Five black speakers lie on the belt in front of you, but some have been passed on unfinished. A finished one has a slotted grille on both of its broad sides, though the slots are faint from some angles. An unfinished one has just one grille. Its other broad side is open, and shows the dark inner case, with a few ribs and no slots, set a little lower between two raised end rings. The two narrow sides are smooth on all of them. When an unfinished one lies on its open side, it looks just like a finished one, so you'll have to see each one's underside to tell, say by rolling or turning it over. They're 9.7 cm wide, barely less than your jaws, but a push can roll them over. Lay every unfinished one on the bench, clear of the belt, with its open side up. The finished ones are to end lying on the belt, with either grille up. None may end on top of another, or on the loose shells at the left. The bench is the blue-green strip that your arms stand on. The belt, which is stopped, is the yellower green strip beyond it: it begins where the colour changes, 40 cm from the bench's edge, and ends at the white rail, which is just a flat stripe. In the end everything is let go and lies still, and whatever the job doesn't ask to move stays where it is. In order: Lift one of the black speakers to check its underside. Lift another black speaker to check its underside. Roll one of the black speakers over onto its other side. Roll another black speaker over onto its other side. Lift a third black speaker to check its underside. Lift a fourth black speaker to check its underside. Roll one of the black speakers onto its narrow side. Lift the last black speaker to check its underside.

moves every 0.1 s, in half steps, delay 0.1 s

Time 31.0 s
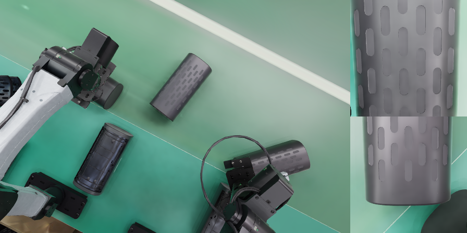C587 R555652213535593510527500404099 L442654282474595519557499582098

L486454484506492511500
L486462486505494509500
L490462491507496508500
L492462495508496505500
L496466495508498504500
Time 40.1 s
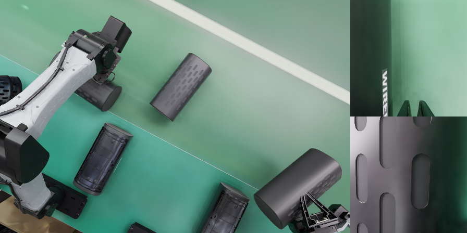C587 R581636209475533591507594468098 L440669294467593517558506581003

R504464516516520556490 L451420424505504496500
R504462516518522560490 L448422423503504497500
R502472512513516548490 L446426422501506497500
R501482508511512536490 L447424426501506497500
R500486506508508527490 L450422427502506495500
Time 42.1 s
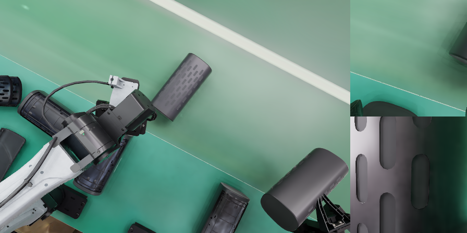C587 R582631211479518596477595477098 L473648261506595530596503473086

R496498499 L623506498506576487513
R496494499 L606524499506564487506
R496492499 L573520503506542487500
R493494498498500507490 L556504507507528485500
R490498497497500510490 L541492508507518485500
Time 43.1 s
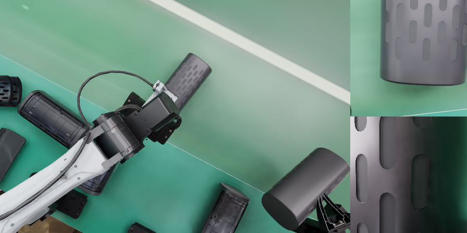C587 R583631211479518596480595478098 L489652260520595526580499440097

R489500498498500511490 L511496502502502495500
R489498498497500510490 L504500501
R490500497498500511490
R491498499497500510490
R491496499497500510490
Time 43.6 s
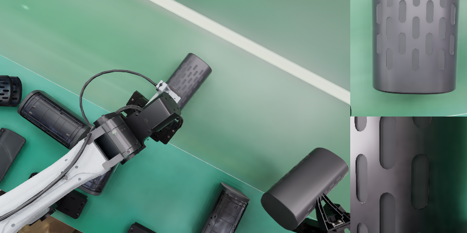C587 R582631211479518596479595477098 L490652261523594526579498439097

R491496499497500510490
R491496499499500509490
R493494498498500507490
R493494498498500507490
R510520509477498483490 L520524525500502500500
R527546520454494457490 L541550549500506500500
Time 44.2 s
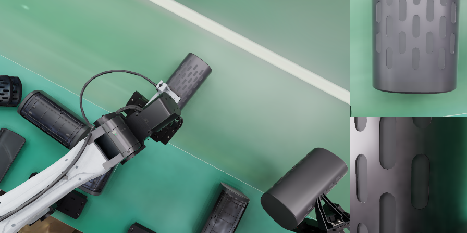C587 R582632211478520596475594475098 L490652261523594526579498439097

R535554532444488429490 L556564567
R553542540445484403490 L561560574
R566530540449484395490 L554538578504502494500
R581526536452486392490 L555528580505502492500
R596522535451488390490 L551540575504502494500
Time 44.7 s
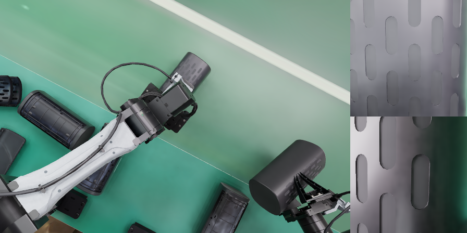C587 R579643217475559577505580441098 L500662270521594525578500437098

R605518536452490387490 L547552570
R613508540454490387490 L541558560
R500500500500500500490 L500500500500500500500
R500500500500500500490 L500500500
R510492498506502500490 L489494483
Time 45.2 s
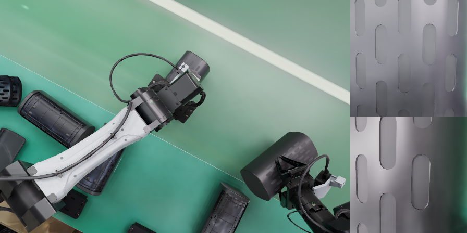C587 R574650220476577559522564426098 L502663275521594529579502438098

R539502507503500480490 L489494487
R552502515507500472490 L488496485
R557502515508500469490 L488496485
R559502517508500469490 L488496485494500502500
R559502517508500469490 L488496485494500502500
R557502517508500469490 L488496485495500504500
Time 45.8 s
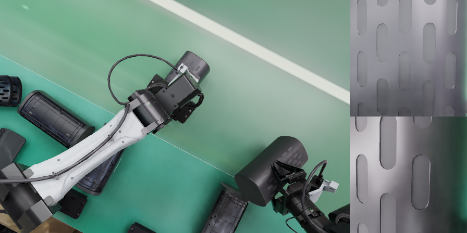C587 R572650218473577558519563425098 L502663275521593529579501438098

R557502517508500469490 L489496487
R555500516508500469490 L491496488
R593488532506498440490 L490496491
R629474551506496413490 L490498495
R643460560503496397490 L491500499
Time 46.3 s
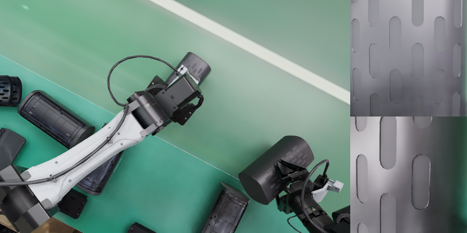C587 R579651219485581557528559424098 L502662273522594527578500437098

R642440567503494390490 L492502501
R616450562490494397490 L494502502
R596460552478494406490 L494502502
R577478546479496420490 L494502502
R570486545487498430490 L494502502
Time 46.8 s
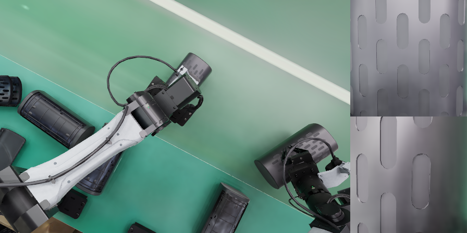C587 R591655229514588546554533422098 L502662273522594527578500437098

R568498535498500443490 L494502502
R567506527506502453490 L496502501
R549530512502502471490 L496502499
R529558502498500488490 L497502499
R529544504498500488514 L496502501
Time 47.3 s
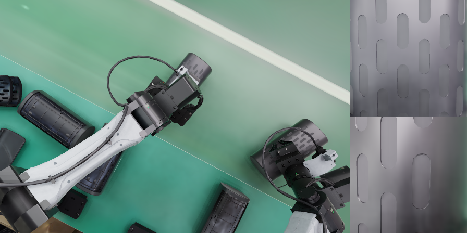C587 R589664230518589542557525422098 L502662272522594527578500437098

R532532507499502485500
R535516508502500482500
R535514508502500482500
R535516508502502482500
R522508496502500482500
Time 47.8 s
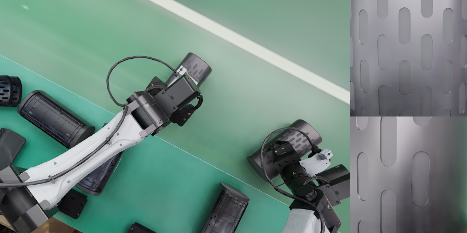C587 R589666229516590541557526422099 L501662272521594527578501437098

R510498481500500483500 L503500501
R497484469499502485500 L505500502
R488468462496500489500 L505500502
R483436459498500490500 L503500503
R481410460504498492500 L508498505
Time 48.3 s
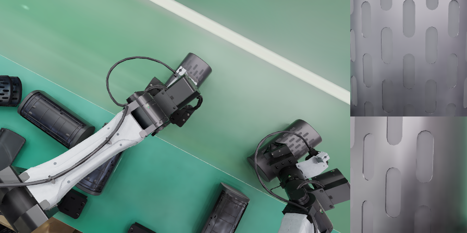C587 R587664227519588543559525423099 L499663271517595524578502438098

R490420474505498492500 L515496512505500492500
R493446486505498492500 L517496511505500492500
R493478494 L515496512505500492500
R495494493 L514496510504502492500
R498494494 L511498507502502495500
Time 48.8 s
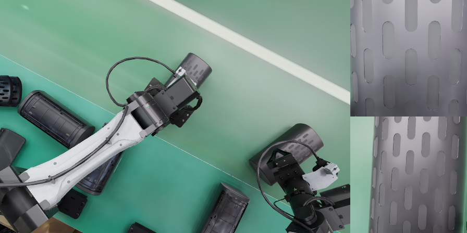C587 R586655224521586546560525424099 L500662272519595526578501438098

R499490496 L508500504
R501490496
R503488497
R506488498
R506494498
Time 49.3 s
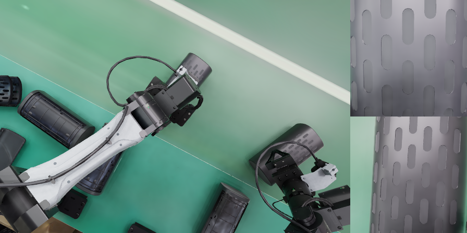C587 R585654224521586546561525425099 L501662272521594527578500438098

R506500498
R506502498
R506502498
R504502499
hold
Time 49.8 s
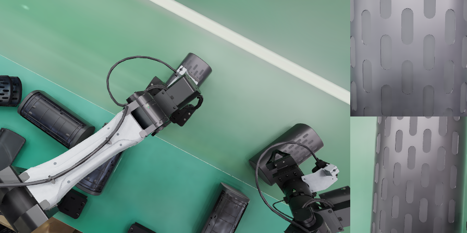C587 R585654223522586546561525424099 L501662272521594527578500438098

hold
R503498503
R503498503
hold
hold
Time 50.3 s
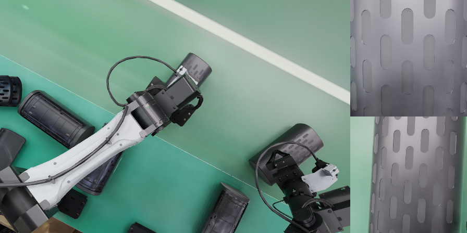C587 R586654223523586546561524424099 L501662272521594527578500437098

hold
R501464496498500501500 L484484485
R499430492 L471464466
R493402462484500497500 L448438445
R485386431474500493500 L430410425497502499500
R472390393459498494500 L435420432498502494500
R465402368451498494500 L449444442499502492500
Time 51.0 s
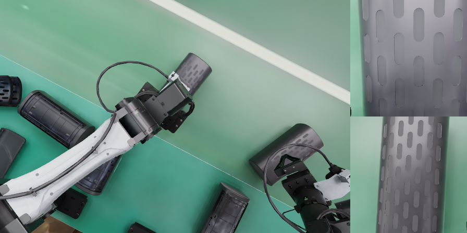C587 R586638218528588539562515423099 L493655265520595525578500437098

R469442397460500500500 L467476457
R469478433470500507500 L481492473
R474502465480498509500 L495486485
R484506480488498509500 L498480488
R490502489494498507500 L498480488
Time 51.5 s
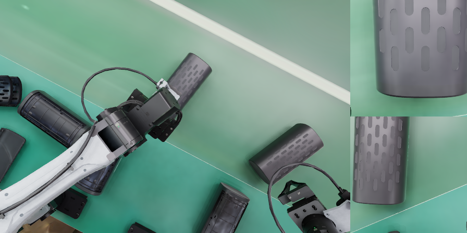C587 R583630206529592526563502422099 L489655262520595523577499437098

R493500492496500506500 L498478490
R496500495 L501478491504500494500
L504478494504500494500
R499506498 L503486497
R502510499 L502496499
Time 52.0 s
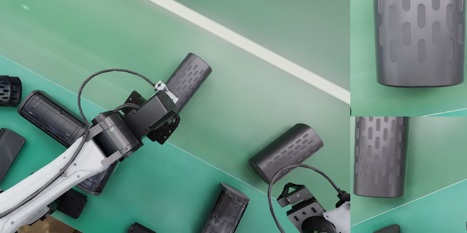C587 R582629205528593525563502422099 L488652260522595524577499436098

R502508499
R504508501
R504508501
R504506501
R503504501
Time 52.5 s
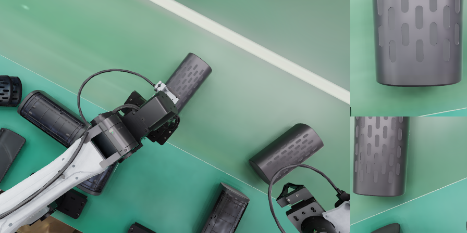C587 R582630205527593524563502422099 L489652260522594524577499436098

hold
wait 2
L528528530499498498500
L555554558501496497500
L568568575
L567572578
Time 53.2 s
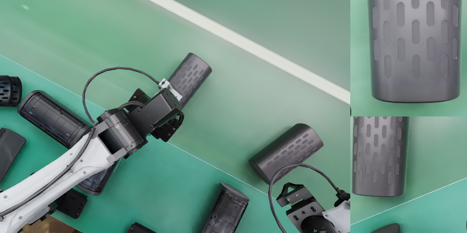C587 R582630205527593524563502422099 L495657265523594525577498436098

L552558573
L547546576
L545550575
L537564567
L529570555
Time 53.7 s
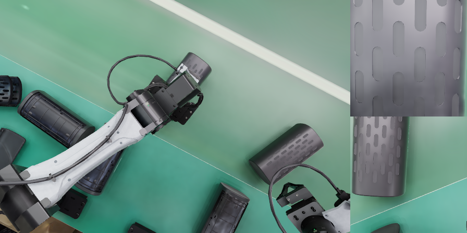C587 R582630205527593524563502422099 L504662275523593527579498439098

L525574546
L523572534496506501500
L526570525496508499500
L526566514493510498484
L529560509493510498484
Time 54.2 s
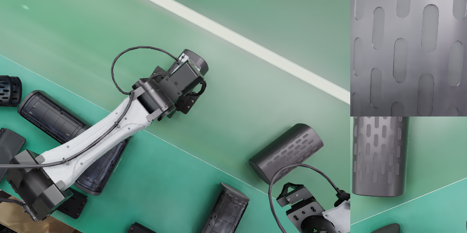C587 R582630205527593524563502422099 L503665282519593530581501442095

L533556503492512496488
L533556503494512496488
L533556503494512496488
L547476513500514483490
L563398520507516472490
L559366510496522455490
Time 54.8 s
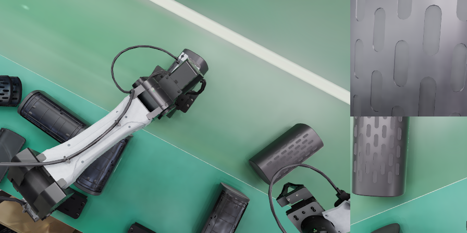C587 R582630205527593524563502422099 L504664281522594526580498441095

L546342502489526442490
L506344487475530432490
L470334481466530423490
L443328472460528419490
L434332460456530416490
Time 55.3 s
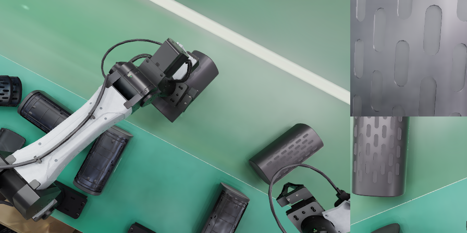C587 R582630205527593524563502422099 L502650278551586502570460440095

L433354446449530419490
L431376434443530421490
L425388429440528424490
L421388429438524425490
L423396454447514430490
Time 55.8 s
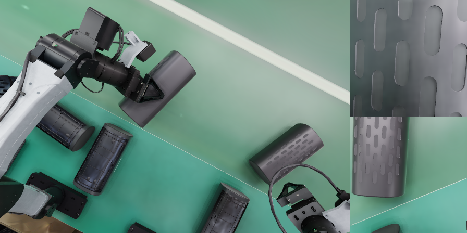C587 R582630205527593524563502422099 L483639273575561473549422460095

L429414481451506437490
L461432493464502449490
L490442495476502458490
L508440486483500466490
L517432487486500467490
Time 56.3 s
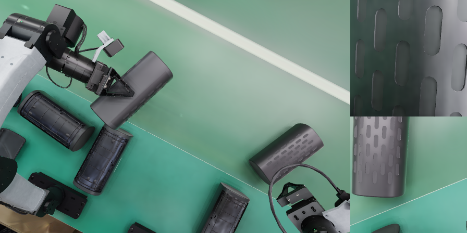C587 R582630205527593524563502422099 L472636272581545463536411471095

L519436493486496469490
L518438496487496471490
L516446496486496473490
L513456495485496478490
L511466494484494480490
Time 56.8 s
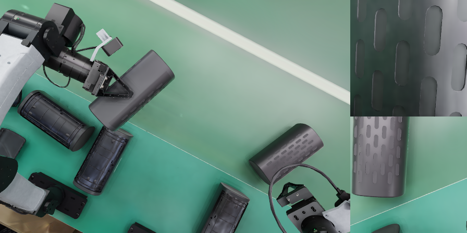C587 R582630205527593524563502422099 L474631271584539462529409470095

L509478495484494487490
L508484497488496490490
L506492498491498493490
L502496499494498496490
hold
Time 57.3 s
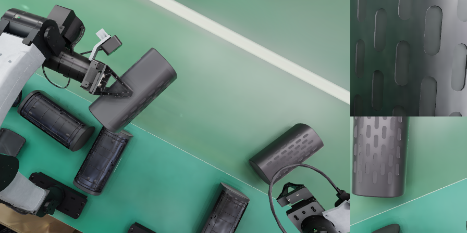C587 R582630205527593524563502422099 L475628271587531462524406477095

hold
hold
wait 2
L511528530529492528490
L523554562558486553490
L528560571579484571490
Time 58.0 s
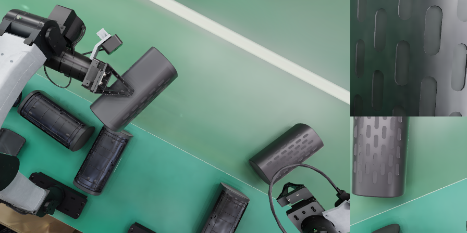C587 R582630205527593524563502422099 L476632272585538464531408475095

L531540572593484574490
L528516577596480571490
L522504588599474568490
L517500598601470567490
L514494608605468566490
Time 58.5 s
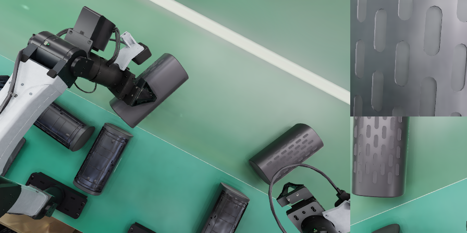C587 R582630205527593524563502422099 L483643274557581486562446443095

L513482612606466563490
L512468615610464562490
L517462615610464556490
L521460616610464549490
L526476612599466538490
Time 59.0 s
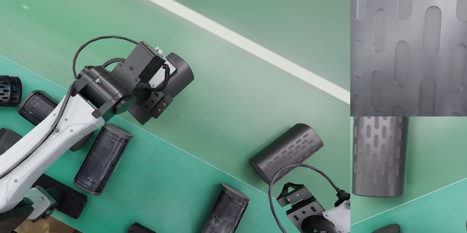C587 R582630205527593524563502422099 L489649276523595520571498429095

L530494610591468528490
L521514603573470514490
L512522596561472503490
L490552561538478505490
L478578534519484512490
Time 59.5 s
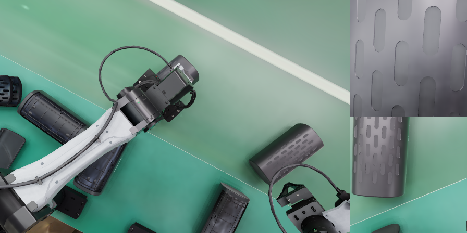C587 R582630205527593524563502422099 L492662276511594532569516429095

L482550538521484511514
L491526546526484507505
L492522548526484507500
L491522550528484507500
L490522548528484507500
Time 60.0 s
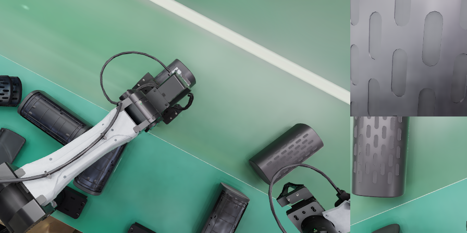C587 R582630205527593524563502422099 L491665275509595531569516429098

L490522548526484507500
L474502529524486508500
L457480505522488507500
L449442489520490508500
L442404481516490509500
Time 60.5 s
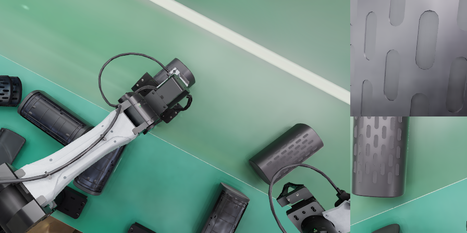C587 R582630205527593524563502422099 L490666276511593536571518432099

L429360462505492502500
L423316452498494490500
L416292435492494471500
L407300421482494464500
L423358447489494474500
